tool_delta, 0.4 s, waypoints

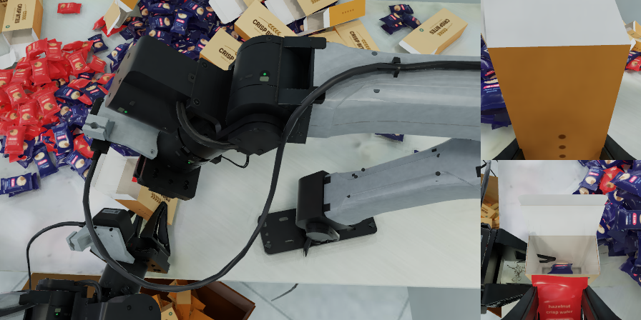R -122 421 186, -59 80 6, 13 3 99, 29. L -143 531 166, 20 17 97, 95 -27 -14, 39. Camera 610, 0 90 43, 100 0 0

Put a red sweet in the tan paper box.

R526502500499545501498 L500500500500500500498
